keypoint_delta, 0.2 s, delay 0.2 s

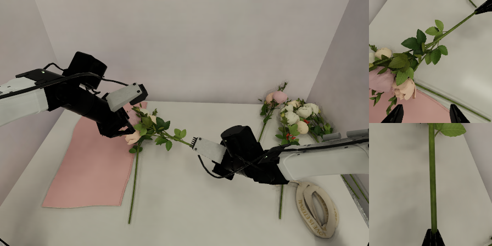R 103 578 499, -36 61 71, 40 -58 71, 4. L -152 456 506, 51 77 38, 45 14 -88, 51. Camera 691, 1 66 75, 100 -1 0

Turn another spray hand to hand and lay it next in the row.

R489476489459485483447488478 L562488504470518450507528448
